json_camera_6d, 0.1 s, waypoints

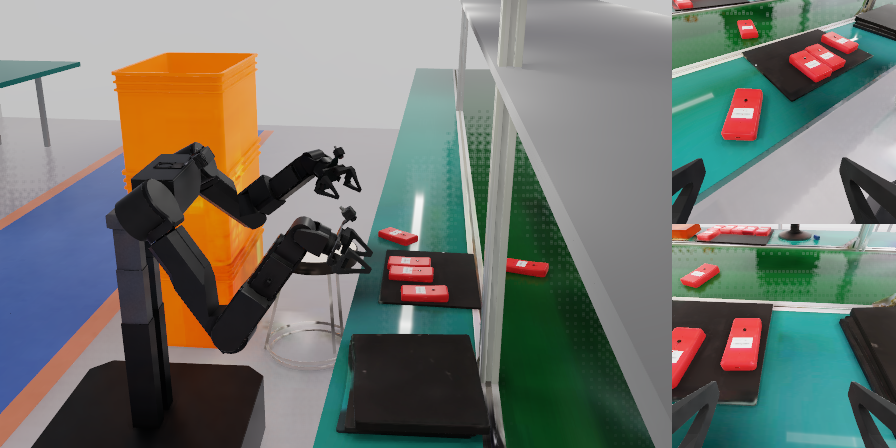R 75 88 1708, 91 41 7, -8 34 -94, 100. L 36 -100 2224, 64 64 -42, -69 25 -68, 99. Base. Camera 803, 0 -94 -34
{"right": {"position": [0.075, 0.088, 1.708], "rotation": [0.410, -0.847, -0.339, -0.080, 0.337, -0.938], "gripper": 0.100}, "left": {"position": [0.036, -0.100, 2.224], "rotation": [0.332, -0.727, -0.601, -0.691, 0.247, -0.679], "gripper": 0.099}, "base": [0.000, 0.000, 0.000]}

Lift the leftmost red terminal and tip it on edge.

{"right": {"position": [0.075, 0.088, 1.708], "rotation": [0.410, -0.847, -0.339, -0.081, 0.337, -0.938], "gripper": 0.099}, "left": {"position": [0.036, -0.100, 2.223], "rotation": [0.331, -0.730, -0.598, -0.690, 0.245, -0.681], "gripper": 0.099}, "base": [0.015, 0.000, 0.000]}
